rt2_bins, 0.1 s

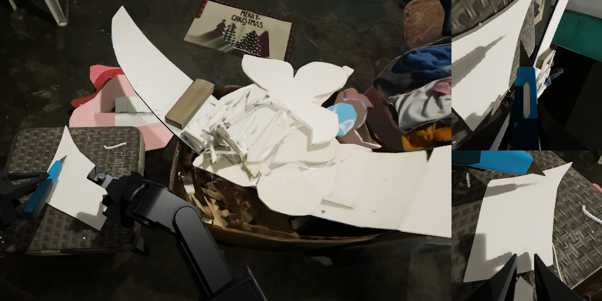R 478 20 32, 41 63 -67, 84 -55 -1, 19. L 499 135 86, 53 -75 -40, 49 -11 86, 27. Camera 290 -120 633, 41 -21 -89, -15 -98 16

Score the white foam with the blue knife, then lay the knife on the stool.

0 129 130 127 128 128 130 204 128 128 127 126 129 128 255
